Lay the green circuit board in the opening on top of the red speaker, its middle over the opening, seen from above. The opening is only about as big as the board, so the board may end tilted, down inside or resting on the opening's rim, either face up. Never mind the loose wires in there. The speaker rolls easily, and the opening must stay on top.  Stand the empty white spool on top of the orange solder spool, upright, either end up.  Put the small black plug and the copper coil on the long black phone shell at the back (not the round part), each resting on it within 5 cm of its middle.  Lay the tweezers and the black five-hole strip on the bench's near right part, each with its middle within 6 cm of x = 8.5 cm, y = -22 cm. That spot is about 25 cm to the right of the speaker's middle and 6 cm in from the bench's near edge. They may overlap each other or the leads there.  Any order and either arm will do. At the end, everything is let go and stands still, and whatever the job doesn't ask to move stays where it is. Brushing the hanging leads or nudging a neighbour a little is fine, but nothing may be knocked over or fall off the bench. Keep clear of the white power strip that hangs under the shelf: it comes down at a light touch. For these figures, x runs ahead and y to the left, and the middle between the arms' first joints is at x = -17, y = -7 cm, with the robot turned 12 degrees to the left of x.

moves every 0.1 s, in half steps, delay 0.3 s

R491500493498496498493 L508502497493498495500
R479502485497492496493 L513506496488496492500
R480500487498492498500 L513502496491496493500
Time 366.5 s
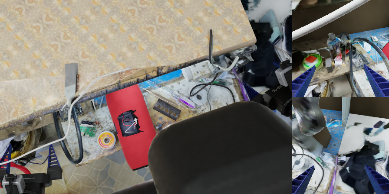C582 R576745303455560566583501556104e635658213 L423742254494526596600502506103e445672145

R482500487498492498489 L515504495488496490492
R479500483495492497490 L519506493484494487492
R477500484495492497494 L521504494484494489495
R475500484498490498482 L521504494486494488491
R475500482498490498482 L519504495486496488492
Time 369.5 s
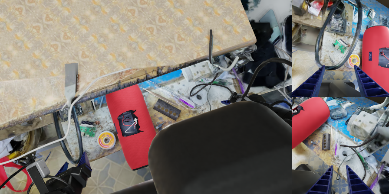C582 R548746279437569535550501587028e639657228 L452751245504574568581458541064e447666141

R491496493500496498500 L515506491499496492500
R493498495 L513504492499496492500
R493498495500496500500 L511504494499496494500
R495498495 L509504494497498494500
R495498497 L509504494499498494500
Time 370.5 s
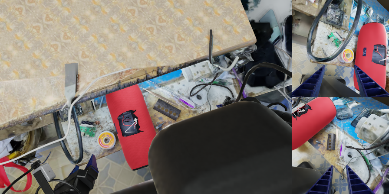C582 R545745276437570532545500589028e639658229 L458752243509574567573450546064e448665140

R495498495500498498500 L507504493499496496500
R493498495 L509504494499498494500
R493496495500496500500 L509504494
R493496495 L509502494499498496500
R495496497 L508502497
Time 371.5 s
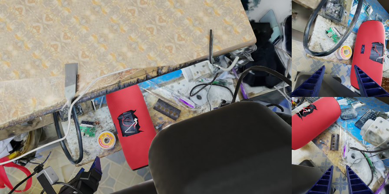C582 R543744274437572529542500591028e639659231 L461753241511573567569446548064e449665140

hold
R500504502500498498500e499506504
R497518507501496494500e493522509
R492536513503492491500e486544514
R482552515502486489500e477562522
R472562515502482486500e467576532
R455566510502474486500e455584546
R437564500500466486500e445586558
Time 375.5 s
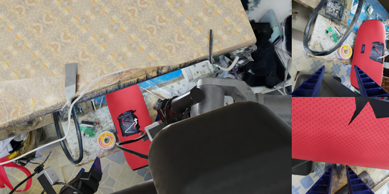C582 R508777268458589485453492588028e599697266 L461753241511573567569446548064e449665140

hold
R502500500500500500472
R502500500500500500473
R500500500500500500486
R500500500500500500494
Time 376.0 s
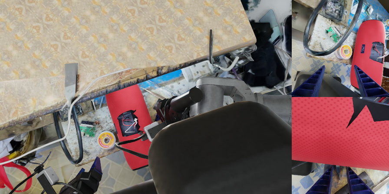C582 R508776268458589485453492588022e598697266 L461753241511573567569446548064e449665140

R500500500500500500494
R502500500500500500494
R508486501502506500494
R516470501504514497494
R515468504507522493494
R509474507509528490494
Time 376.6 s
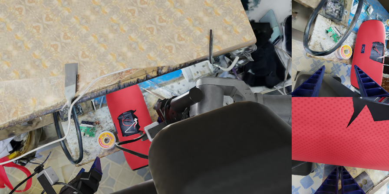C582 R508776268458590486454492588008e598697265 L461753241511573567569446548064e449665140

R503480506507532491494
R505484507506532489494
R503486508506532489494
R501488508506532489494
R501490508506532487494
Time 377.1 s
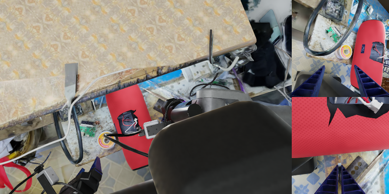C582 R512770270464593502476489596008e598700260 L461753241511573567569446548064e449665140

R501490508504532487494
R501496504501518494494
hold
hold
hold
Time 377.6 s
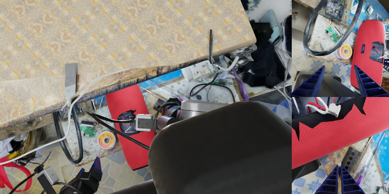C582 R512767273477596515502485599008e589704255 L461753241511573567569446548064e449665140

hold
Re498500502
R500500502500506500494e499500504
R497498507500512502494e497498507
R496498511501518504494e498498511
R496500515503524504494e498496512
R497500517503526506494e499496516
R495498519501530508494e501494518
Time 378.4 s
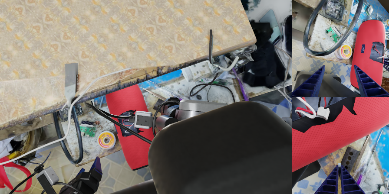C582 R512767274477596517510485598008e588704256 L461753241511573567569446548064e449665140

R496498523501534508494e499494520
R494496523502536510494e497494521
R494496523502538512494e499492520
R494498525502538512494e498492523
R494498525502538512494e496492523
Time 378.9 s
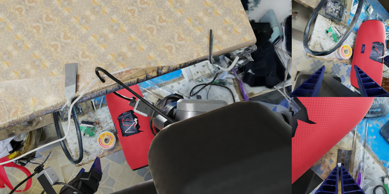C582 R511767279477594525543486589008e587703260 L461753241511573567569446548064e449665140

R494496525502538512494e498492523
R494496523502538514494e497492521
R494496525502536514494e499490520
R496496523500532512494e499490518
R495494521500530512494e499492518
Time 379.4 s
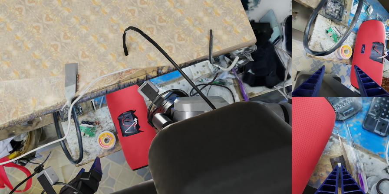C582 R509766286477591535574493566008e587701266 L461753241511573567569446548064e449665140

R497496519500528512494e501492516
R497498517502522510494e500492514
R496498515501518508494e500494510
R497498509501512506494e499496508
R499498506501506504494e501496506
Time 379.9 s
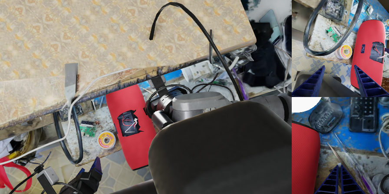C582 R509765290478588541589502545008e586699270 L461753241511573567569446548064e449665140

Re500498502
hold
hold
hold
hold
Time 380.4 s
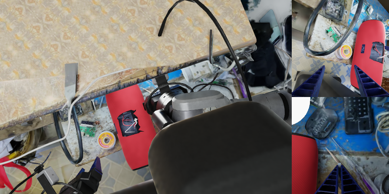C582 R508765292478587543592505538008e587698271 L461753241511573567569446548064e449665140

R496498503499506506494
R493498505500510510494
R493500509501516516494
R494500511499518520494
R496498515501522520494
R493494519506524521494
R491494518510524523494
R493496519514524522494
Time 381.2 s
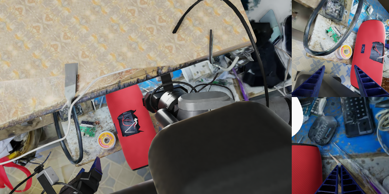C582 R506764295472584547595517526008e590699268 L461753241511573567569446548064e449665140

R495498521517524517494
R498498523518522513494
R498500511511512506494
R500504512515512504494
R498500525523518506494
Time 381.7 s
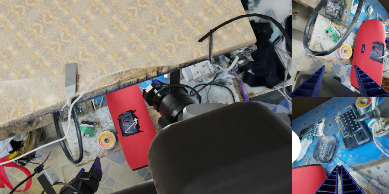C582 R504762302469570564594534508008e591702259 L461753241511573567569446548064e449665140

R498506512515514504494
R498506512512510500494
R500504522518512497494
R500508524520512497494
R500510524515506495494
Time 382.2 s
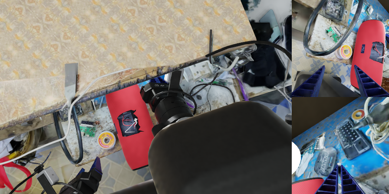C582 R504761307475558577593538502008e587705253 L461753241511573567569446548064e449665140

R502512526511502492494
R499510529509500492494
R496508527509500494494e479496522
R500506522510502496494e483496521
R500506522507500493494
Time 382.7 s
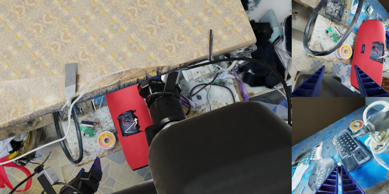C582 R504763313482548586594534501008e580706252 L461753241511573567569446548064e449665140

R498506523505498491494
R498506525505496491494
R498506523505496493494
R499506520505498493494
R498504512
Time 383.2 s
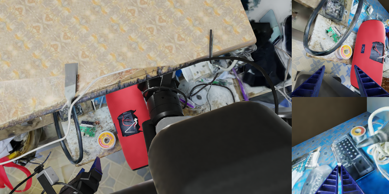C582 R504765320484543589596528503008e576706256 L461753241511573567569446548064e449665140

R496502511e491494520
R496504513500500498494e491492522
R499504516
R500504514502498498494
R498504512
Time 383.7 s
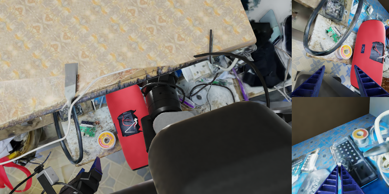C582 R503767324485542589597525505008e574705260 L461753241511573567569446548064e449665140

R500504512
R500504510502500498494
R499504508
R497502507
R497502509e490494516
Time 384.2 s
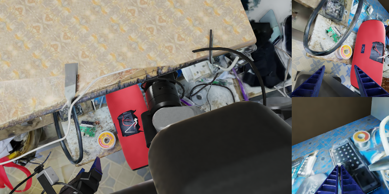C582 R503768327484542589597523506008e572704262 L461753241511573567569446548064e449665140

R497504509e491492518
R499502508
R501504508
R499506506
R497506507
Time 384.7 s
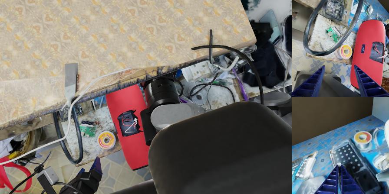C582 R502769328484542590597523506008e571703264 L461753241511573567569446548064e449665140

R497504507
R497504507
R499502504
R498500502500500498514
R498500500500500498512e495496509
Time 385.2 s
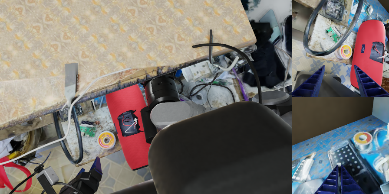C582 R503770330485542590597522506008e570703265 L461753241511573567569446548064e449665140

R498500500500500500509
hold
hold
hold
hold
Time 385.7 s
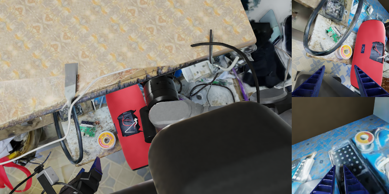C582 R502770330485542589597522506019e569702265 L461753241511573567569446548064e449665140

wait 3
R506488485
R507476468
R502480461
R496486466497500505500
R499490472
R497488472497500505500
R496488476
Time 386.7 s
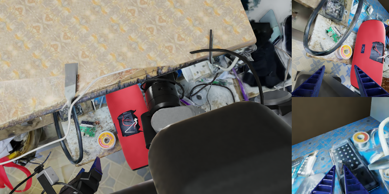C582 R503767325485542589597522506019e572703264 L461753241511573567569446548064e449665140

R496488476494498503500
R496488474492498503500e509496507
R495488472493498505500e509496507
R493490471495498505500
R496492474494498503500
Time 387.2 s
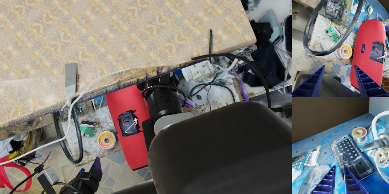C582 R504764318484546587597525505019e575703263 L461753241511573567569446548064e449665140

R497496472490496502500
R501496471488494502500
R501494469486492502500
R499494470486492502500
R499496470486488502500
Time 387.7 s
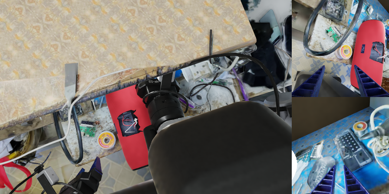C582 R503763312480551584596528506019e578703264 L461753241511573567569446548064e449665140

R501500469484484501500
R503500471484484501500
R502498473484482501500
R506500475486480500500
R507500479488482500500
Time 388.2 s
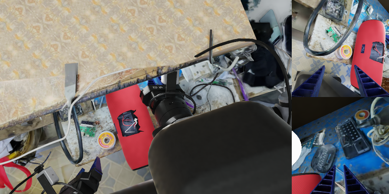C582 R504763304472561574595529511019e586701266 L461753241511573567569446548064e449665140

R510500478489482498500
R510498478491480497500
R514500475491480497500
R509500482496486499500
R510498484498486498500
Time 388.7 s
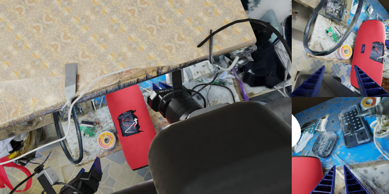C582 R507764298462570561593529523019e595695271 L461753241511573567569446548064e449665140

R513498480498484498500
R519498479500484498500
R516498475499484496500
R513500480499488496500
R513496484500488498500
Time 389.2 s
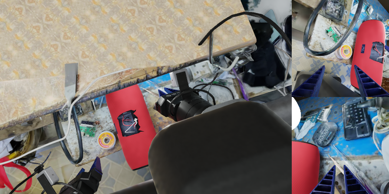C582 R511764294456573552589528535019e602690274 L461753241511573567569446548064e449665140

R517492483504488497500
R519490483504488497500
R520494476502488498500
R521494480504488497500
R511496484502492500500
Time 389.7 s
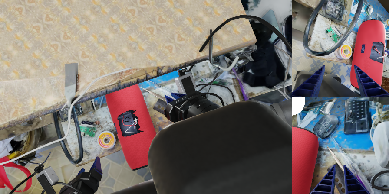C582 R516763289453574548586524545019e607686275 L461753241511573567569446548064e449665140

R535478482508486497500
R563458475513476494500
R573452476512474496500
R570450484508476499500
R570454492508482499500
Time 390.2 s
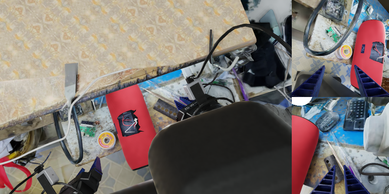C582 R524759286450573547580519557019e615679274 L461753241511573567569446548064e449665140

R564458495508484501500
R570456492509484503500
R578452493511484502500
R583450488510484500500
R581448488512486498500
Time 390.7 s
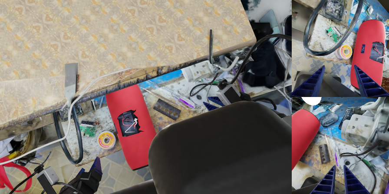C582 R542747284442568544568512572019e630655271 L461753241511573567569446548064e449665140

R571452490509490494500
R561458488507492495500
R545464490505494495500
R537472494503496495500
R515484495
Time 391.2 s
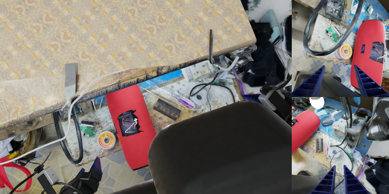C582 R561733283437564544559503580019e636628264 L461753241511573567569446548064e449665140

R506498497
hold
hold
hold
L500502502500498498500e500504502
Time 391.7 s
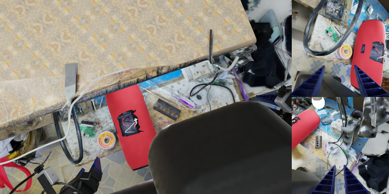C582 R567728282437564544557500582019e634619262 L461753241511573567569446548064e449665140

L503508504495494497500e505514503
L504514510491490493500e512530508
L507516517488486492500e517544515
L504518524484478490500e520554521
L503518528482474489500e523562529
L501514532482470489500e526564534
L497512531482466491500e527564540
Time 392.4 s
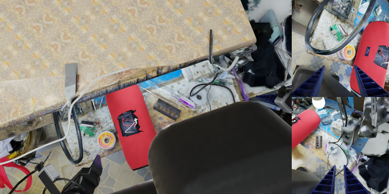C582 R567729281437564544557500582019e634619262 L461757242508579561560447560064e452671142

L497506531484464490500e528562544
L496500527485462492500e528558546
L496494525485462494500e526552548
L500490522489464494500e522544547
L499490518491470495500e519534539
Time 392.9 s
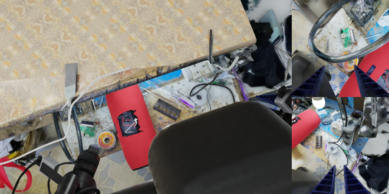C582 R567729281437564544557500582019e634619262 L460762248498588547533456584064e459687151

L500490512493478495500e514526532
L502492510497488496500e507514519
L499496506e503506508
L499498504
L498498502
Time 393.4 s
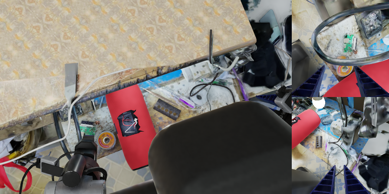C582 R567729281437564544557500582019e634619262 L460760251492593536506465593064e464696161

L498498502
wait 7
L500508502496498503500e500506510
L504528510489500506500e495522533
L513550518481502507500e491538564
L511556529474502516500e487544591
L504548538474502525500e488544611
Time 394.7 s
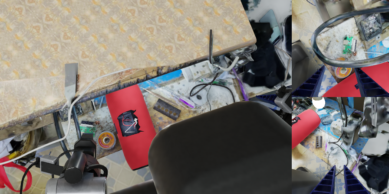C582 R567729281437564544557500582019e634619262 L459761252489594534505467594064e464698165

L496528547477504532500e491534615
L486510547480504536500e492524611
L485494543487504533500e495512592
L489490528493502521500e497504555
L498496511497502509500e500502522
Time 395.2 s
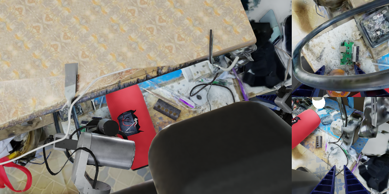C582 R567729281437564544557500582019e634619262 L458771260469594513510489599064e462707187

hold
hold
hold
hold
L498506500
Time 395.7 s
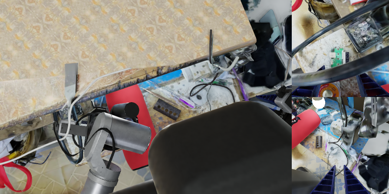C582 R567729281437564544557500582019e634619262 L457770265457590510512495599064e461709198

L496510501
L494510501
L492510501
L490510502e479498508
L492508501e475498510
L492508503
L496510501
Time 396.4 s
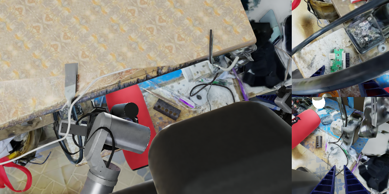C582 R567729281437564544557500582019e634619262 L456772265458590510512495599064e461709199

L494510501
L494510501
L492510501
L492508501e479496508
L494506501e479496510
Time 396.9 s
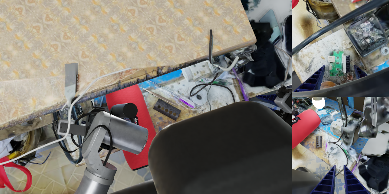C582 R567729281437564544557500582019e634619262 L455774266457590510512495599064e458708200

L496506501
L500508500
L500508500
L500506500
L500500500
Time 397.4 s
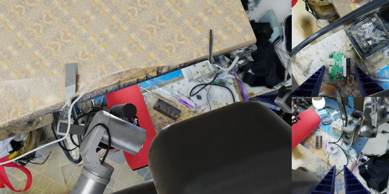C582 R567729281437564544557500582019e634619262 L454776266457590510512495599064e455708200

hold
L500498500
hold
L500498500500500500460
L500498500500500500460
L500498500500500500460
L500500500500500500460
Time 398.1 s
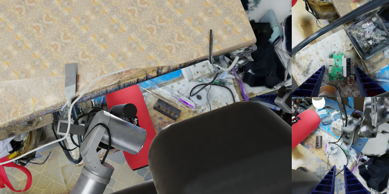C582 R567729281437564544557500582019e634619262 L454776266457590510512495599050e456708201

L500500500500500500460
L500500500500500500460
L503484493
L506468487
L508458487507498493490
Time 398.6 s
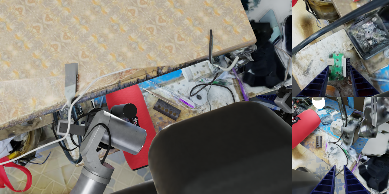C582 R567729281437564544557500582019e634619262 L454776266457590510512495599044e455708200

L508454488510496486490
L508462488511492484490
L513468492513492484490
L518474489513492480490
L525476490512490478490
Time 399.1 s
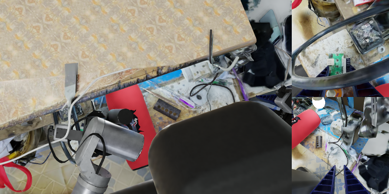C582 R567729281437564544557500582019e634619262 L456768263462592513509490599044e454708196

L531470491512486476490
L539466493511484472490
L544462499511482468490e499496484
L545460501508482466490e492496491
L541458503505484471490
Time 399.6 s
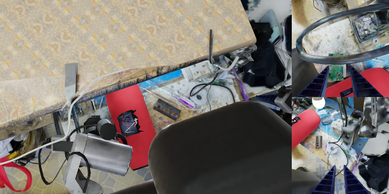C582 R567729281437564544557500582019e634619262 L464760261482596521495477597044e455707187

L544460507501484471490
L551464512497482470490e501508532
L550464518493482473490e458500550
L534472519495490483490
L523484516496494490490
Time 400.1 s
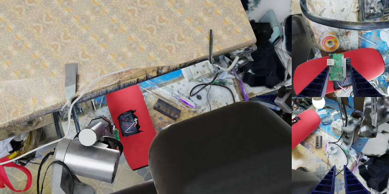C582 R567729281437564544557500582019e634619262 L478750262508597522472481594044e456707188

L518492509494494491490e461492535
L513492508495498493490e465492530
L507494507
L507496507498498498490
L509498505497496496490e471490519
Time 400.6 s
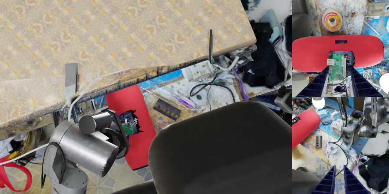C582 R567729281437564544557500582019e634619262 L484746265518597519463489592044e448706197

L511496506497498494490e463486520
L505498505497500496490
L507496507
L505496505500498498490e470486517
L503498504e470486515
